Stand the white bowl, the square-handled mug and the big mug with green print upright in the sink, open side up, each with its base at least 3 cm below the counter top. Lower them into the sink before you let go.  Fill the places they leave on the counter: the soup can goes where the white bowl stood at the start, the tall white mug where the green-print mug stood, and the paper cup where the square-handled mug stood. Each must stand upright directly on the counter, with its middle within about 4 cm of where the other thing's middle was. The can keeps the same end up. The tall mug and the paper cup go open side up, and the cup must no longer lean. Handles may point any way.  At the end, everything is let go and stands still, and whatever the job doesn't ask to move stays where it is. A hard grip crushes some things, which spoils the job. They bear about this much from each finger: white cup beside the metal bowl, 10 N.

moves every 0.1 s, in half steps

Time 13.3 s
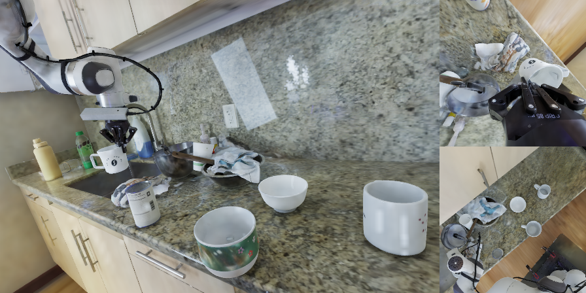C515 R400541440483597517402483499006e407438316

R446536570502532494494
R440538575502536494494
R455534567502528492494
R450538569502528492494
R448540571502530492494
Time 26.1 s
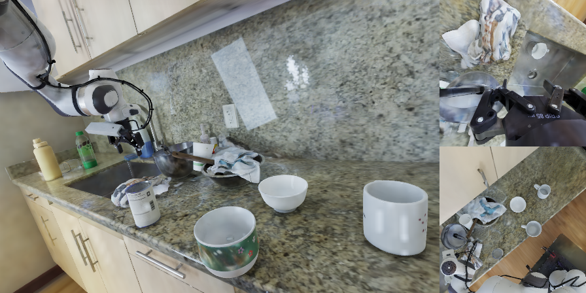C515 R399549460488595529406479528090e406451328

R604398468512470509500
R606400469512470509500
R608402467510470509500
R599420471508472508500
R592436475508474508500
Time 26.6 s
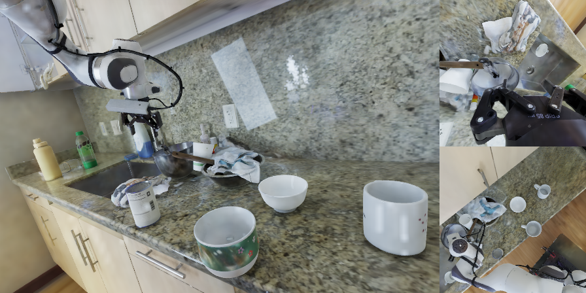C515 R421533454479592533404474511090e418441319

R582450481508476508500
R555468490507482506500
R557478495505484505500
R563486496506482508500
R580486497506480508500
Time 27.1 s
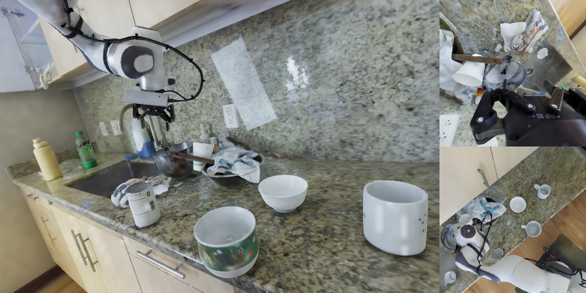C515 R434529449473590533404472500090e424439316

R568486502506484508500
R575490506506484508500
R575494512508484508500
R585500515508482508500
R571502521508484508500
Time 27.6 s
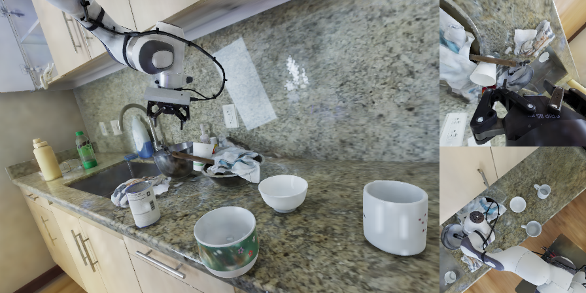C515 R448530445468589532405469491090e431439315

R576510525508484508500
R580516528508482508500
R590520528508482510500
R577514531508486508500
R580520534510484509500
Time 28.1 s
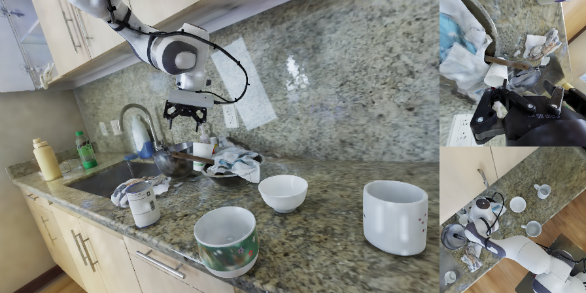C515 R461534443463587531407467483090e438444317

R579526536510482509500
R583532537509482511500
R574528539508486510500
R566530541508488508500
R554528544508490508500
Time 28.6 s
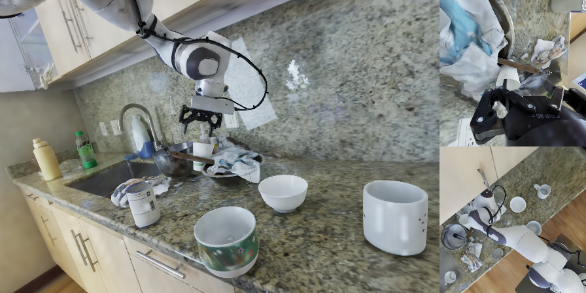C515 R472541443457586529410464475090e445453321

R546526544509490506500
R543524541509492506500
R540520536507494506500
R539514533507494506500
R537510531507496504500
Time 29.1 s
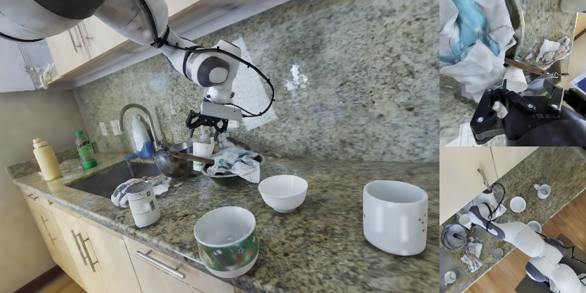C515 R476546446455584529412463471090e449460325

R536508528507496504500
R535508524505496504500
R535510524505494504500
R532506521505496504500
R530504520505496504500
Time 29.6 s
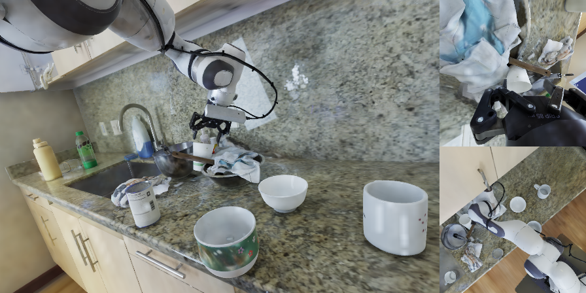C515 R478548447454584529412462470090e451464326

R526500518505498504500
R525498515
R523496515
R523496515
R525494515
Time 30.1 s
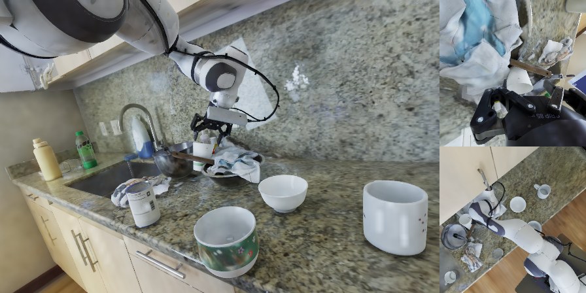C515 R478550447452583528414460470090e452467327

R524488517
R520478518505498495500
R512474516504498495500
R505476512
R500486506
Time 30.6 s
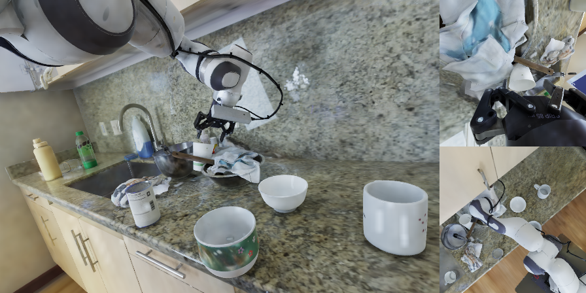C515 R481548450452582530414462467090e454470327

hold
R498506499
R497508497
R499506498
hold
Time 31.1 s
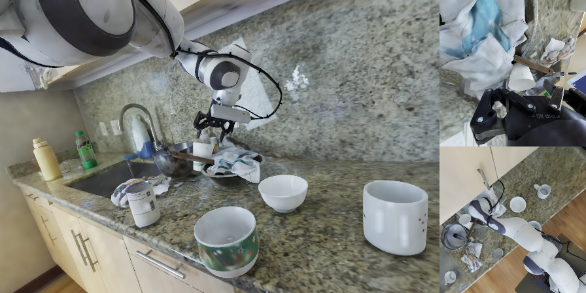C515 R481548450452583530414462467090e454470328

hold
hold
hold
hold
hold
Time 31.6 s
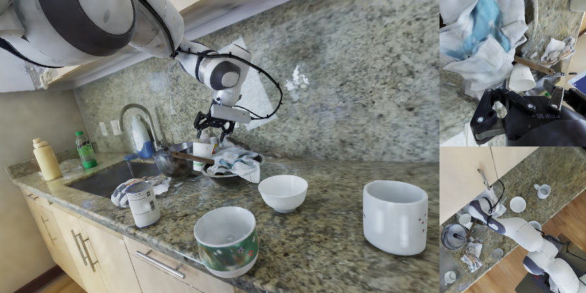C515 R481548450452583529413462468090e453470328

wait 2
R487516509
R477532515501502496500
R474540518
R472546519
R477546517
R484540514
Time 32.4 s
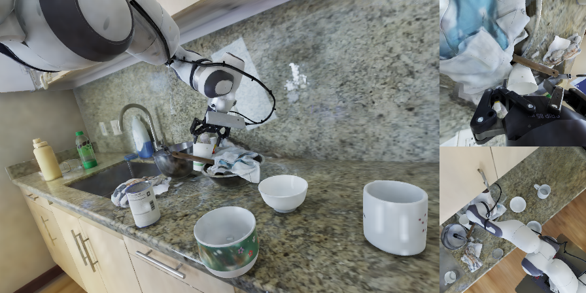C515 R476554453454584529413463468090e451471329

R489534511
R493528511
R493524511
R495522511
R492522512
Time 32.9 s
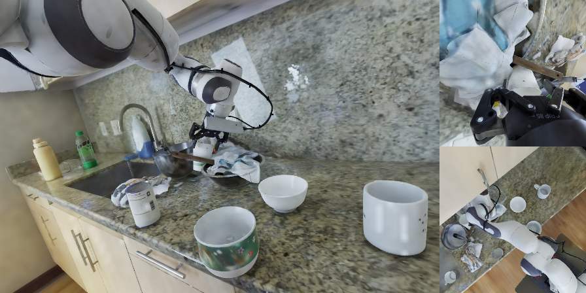C515 R474558454454584529413463468090e451473331

R494522513
R497518512
R499514510
R501508511
R502506509
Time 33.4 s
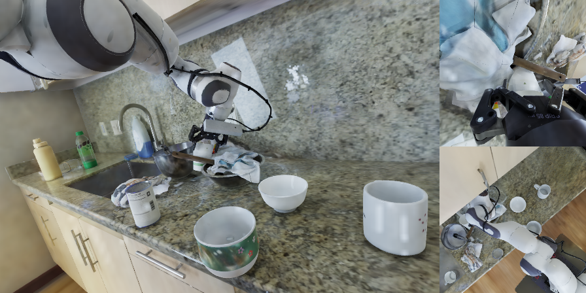C515 R473560454454584529412463468090e450474331

R502504509
R500504508
R498502506
hold
hold
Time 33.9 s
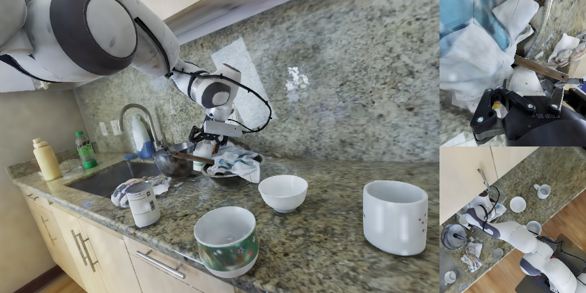C515 R473561455454584530412464469090e450475331

hold
hold
hold
hold
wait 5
R499500498500500500484
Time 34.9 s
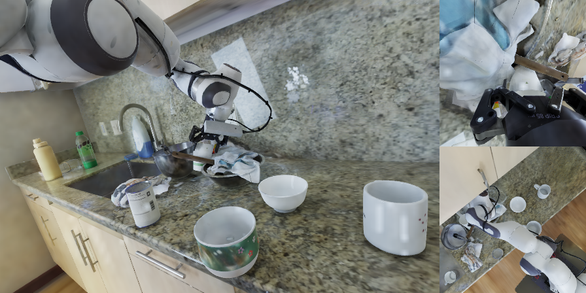C515 R473560456454584530412463469090e451475331

R499500498500500500484
R499500498500500500487
hold
hold
hold
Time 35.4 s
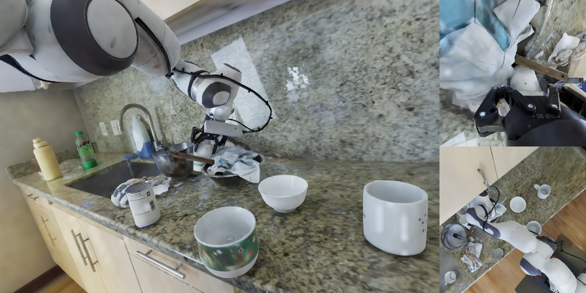C515 R473561455454584530412463469074e451475331

hold
hold
hold
hold
hold
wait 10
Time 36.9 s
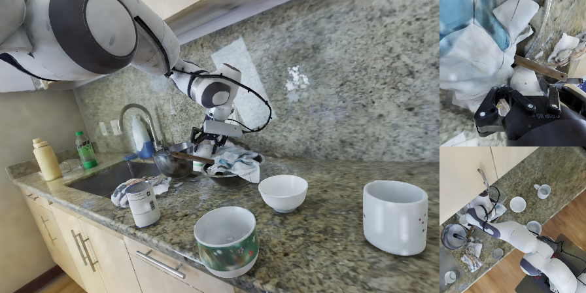C515 R473560455454584530412464469074e451475331

hold
R505488504
R509474506
R513444512
R518420517
R517396515504498495500
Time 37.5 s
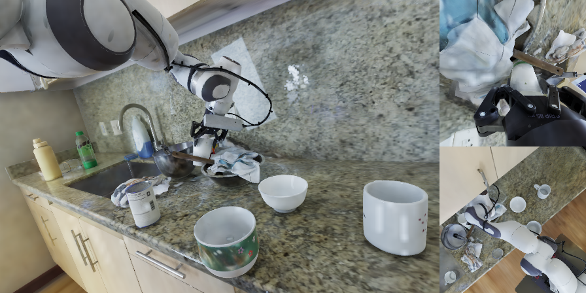C515 R474555456455583532412464468074e451474331

R516386511508500488500
R508382502511500482500
R497382495512500478500
R492422490509500484500
R489462487503498488500
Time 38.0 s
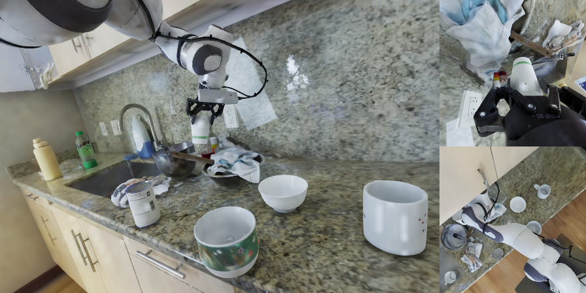C515 R476531459462584540409475466074e448462326

R493496486500498494500
R500514492
R503516497
R504510499
R504504501
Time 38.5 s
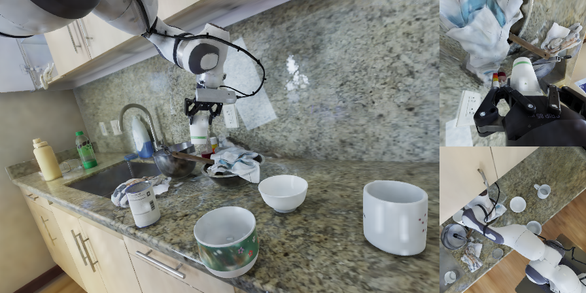C515 R475532457463584539409476465074e447459325

R503500503
R503498503
hold
hold
R501498502
R501498502
R501498502
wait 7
R502486476500510500500
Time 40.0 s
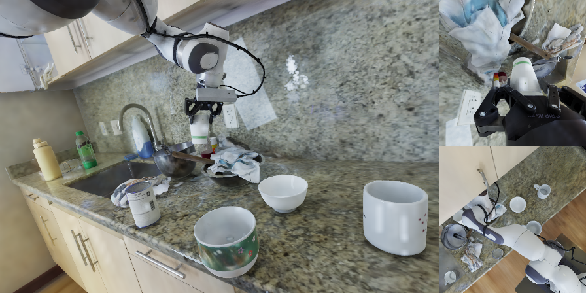C515 R476532457464585539409478465074e446458325

R505470450501518498500
R507462429501534498500
R499456413500546500500
R493462403502554501500
R487472395500556500500
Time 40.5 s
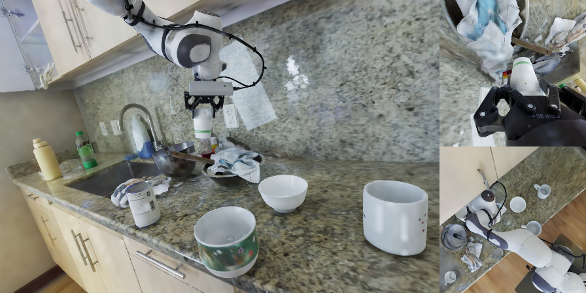C515 R481525451477585548403482485074e441446316

R486484391500558500500
R487492389500560500500
R488498391500560500500
R488500391500560500500
R489502394501558498500
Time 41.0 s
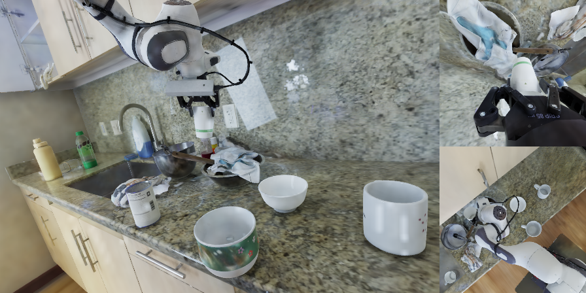C515 R482522437498584554403484521074e432432304

R493504395499558498500
R493506397499558498500
R494508399499558498500
R496510401501556498500
R495512403501556498500
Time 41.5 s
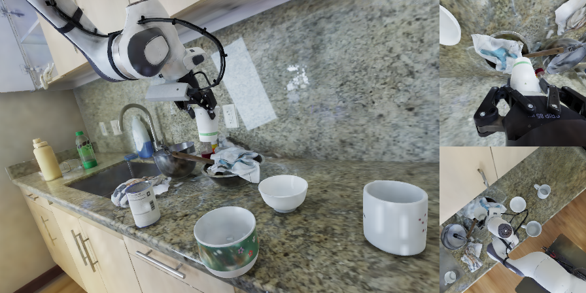C515 R484523424519584550415489551074e425427296

R495514410501554498500
R492512429502540501500
R492512431504542501500
R494514430504546501500
R498518423502552501500
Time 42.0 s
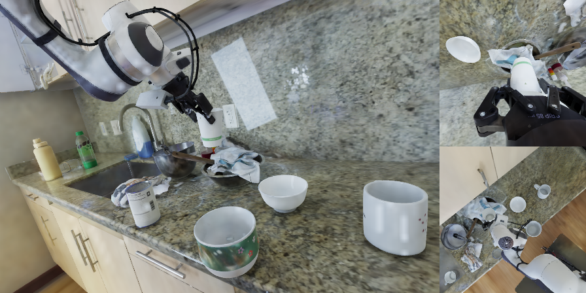C515 R486525413535583543432492573074e423424289

R500522417500556500500
R502522418498558499500
R503524420498558499500
R504528422498558499500
R508532425496558499500
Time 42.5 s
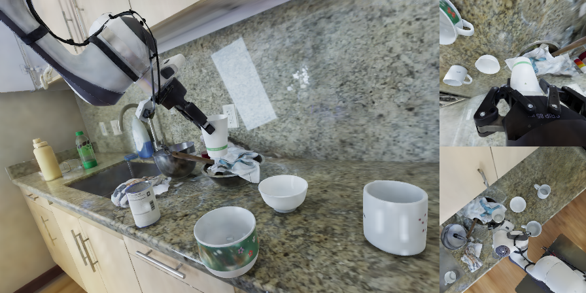C515 R489530398550583525465493593074e423423286

R509536428497558497500
R510542434497556497500
R510548441495556496500
R512558449495556496500
R513564458493556496500
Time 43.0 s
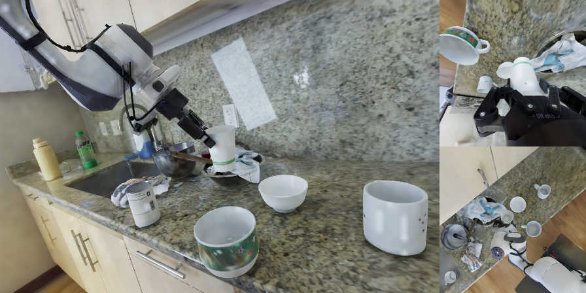C515 R492536387556583506496496600074e422423287

R514568471493558496500
R514570479492558498500
R514574485492558498500
R513576489492558498500
R514578485494554498500
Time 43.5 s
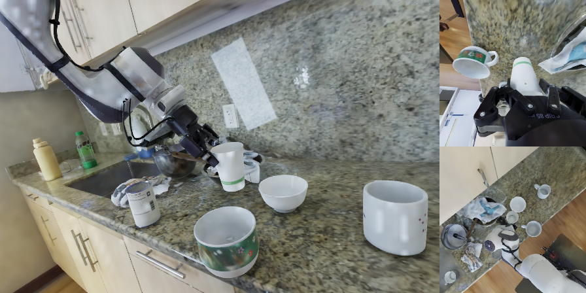C515 R495549380555581481533499594074e422429301

R513576483494546498500
R512570480494538500500
R511554484496528501500
R506546491498518501500
R503540497498512501500
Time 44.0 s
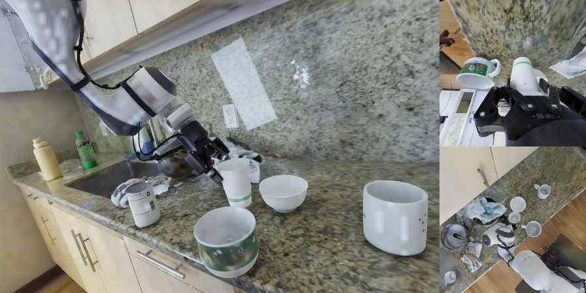C515 R498559377552580470549500587074e422434310

R499538498499508502500
R496536501499506502500
R496534501501506504500
R495530505501504504500
R495530505501504504500
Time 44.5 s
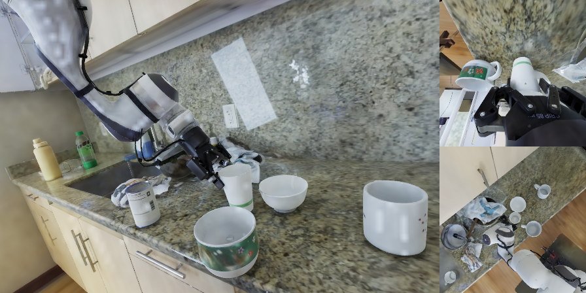C515 R498562377552579469550501587074e422436313

R495532505503504505500
R495534505503504505500
R495530505503504505500
R495526503503504505500
R495522503503506503500
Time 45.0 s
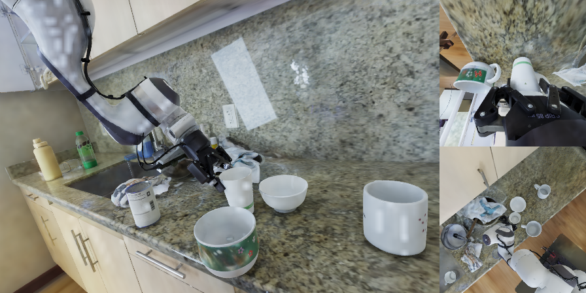C515 R498564377552580469550501587074e422437314

R495518503503506503500
R495516505501504504500
R495516505
R495514505
R497512503
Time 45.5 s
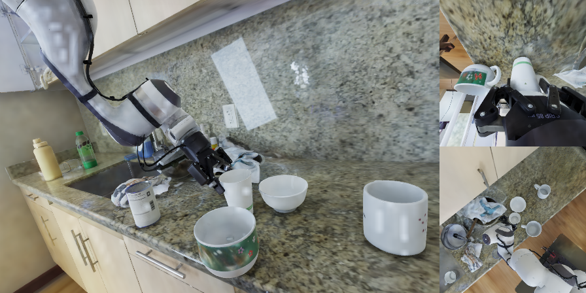C515 R497566377551580468552501586074e423438315

R498506501
hold
hold
hold
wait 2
R501498498500500500516
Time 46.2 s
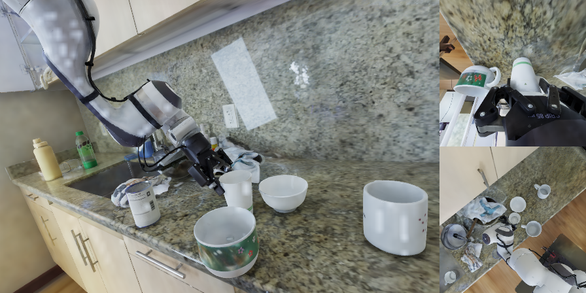C515 R497567377550581468552502586075e423438316

R501498498500500500516
R501498498500500500514
hold
hold
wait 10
R478470513
